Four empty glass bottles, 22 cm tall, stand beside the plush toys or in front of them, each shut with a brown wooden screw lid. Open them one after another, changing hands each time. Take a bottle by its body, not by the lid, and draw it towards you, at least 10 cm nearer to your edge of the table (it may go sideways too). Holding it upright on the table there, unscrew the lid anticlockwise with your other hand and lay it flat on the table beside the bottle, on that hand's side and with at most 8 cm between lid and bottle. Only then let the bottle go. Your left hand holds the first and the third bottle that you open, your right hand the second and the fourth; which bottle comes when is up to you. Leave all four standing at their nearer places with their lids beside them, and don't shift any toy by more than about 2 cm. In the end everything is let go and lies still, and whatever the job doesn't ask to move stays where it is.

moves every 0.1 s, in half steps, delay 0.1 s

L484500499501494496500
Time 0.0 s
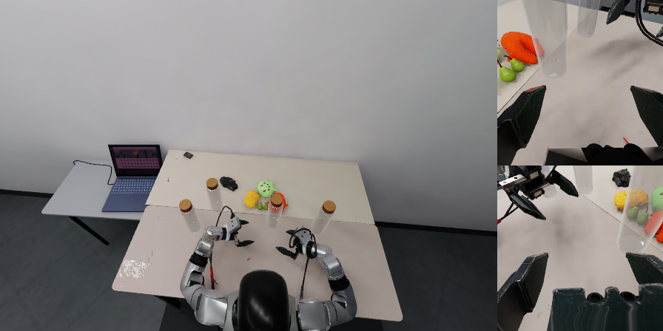C550 R533723338423546544556514582082e581717279 L504727348591535521525493403082e448720296

L467502500504488490500
L444496503509476484500
L431486505512468481500
L430476509513462482500
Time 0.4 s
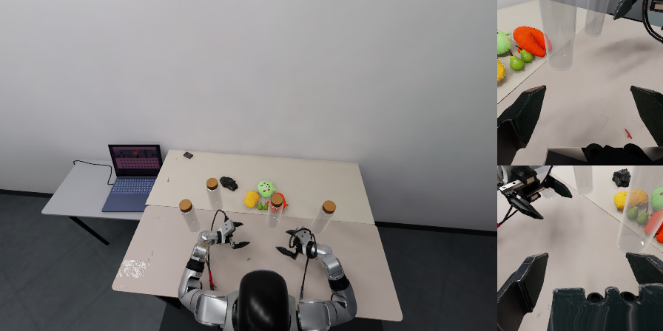C550 R533723338423546544556514582082e581717279 L495729347590529533537491407082e446722290

L431468513513460485500
L440464516514460488500
L447464517512458492500
L456464519510458495500
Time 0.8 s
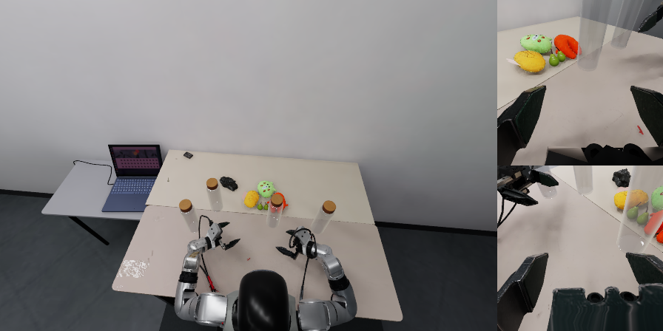C550 R533723338423546544556514582082e581717279 L484725350580520557559494419082e445724281

L459466519506456497500
L464470522503456500500
L467472522501458501500
L473476521499458501500
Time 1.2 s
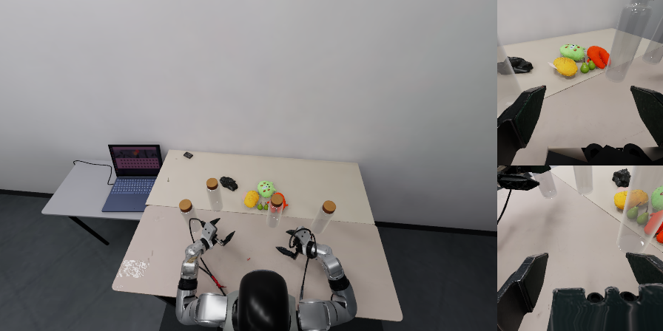C550 R533723338423546544556514582082e581717279 L477720354561518577579496438082e447726279

L474476523499458501500
L479480524497458503500
L480484525496456504500
L482492526496456504500
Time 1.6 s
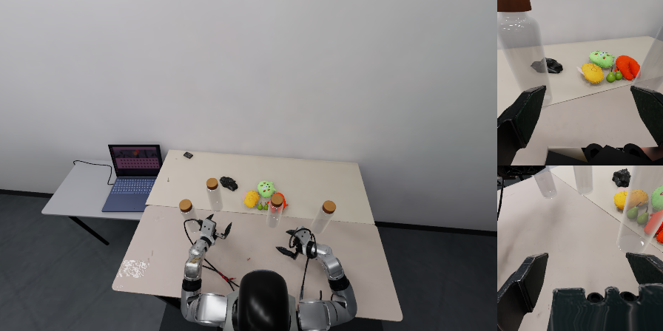C550 R533723338423546544556514582082e581717279 L472715360538518591592497462082e452728282

L483498528496458504500
L482506529497458506500
L482508532497456506500
L482514535499456507500
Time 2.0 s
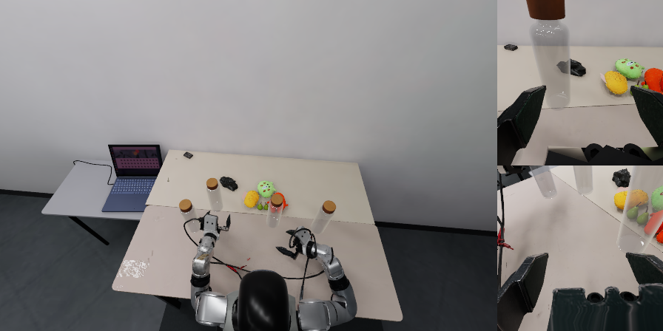C550 R533723338423546544556514582082e581717279 L469714365513518598599497488082e459730288

L483522533500460506500
L489518525500472506500
L493514520503480506500
L495512517503486506500
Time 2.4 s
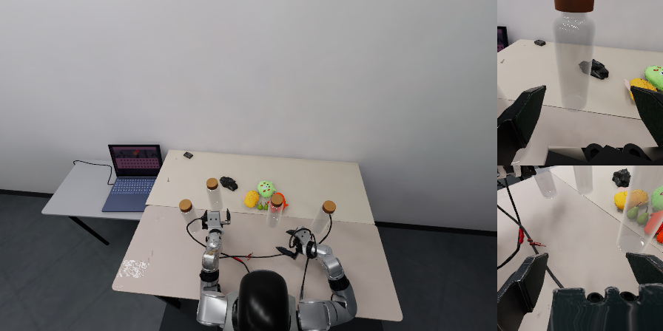C550 R533723338423546544556514582082e581717279 L466718370493519598600498507082e464731290

L499512516504488504500
L501510514504490504500
L502508513504492504500
L502508513504492504500
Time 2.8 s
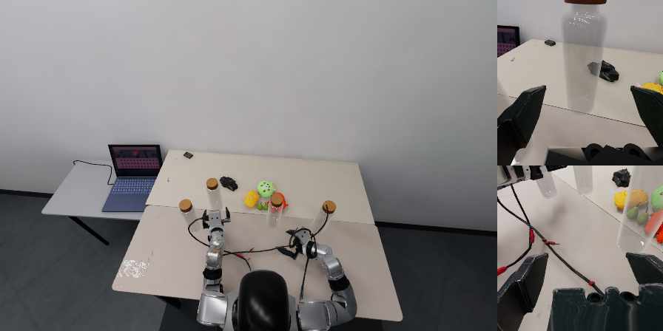C550 R533723338423546544556514582082e581717279 L464720372485517597599499516082e466731290

L503506511504492504500
L506502508503494503500
L507498504
L509496502
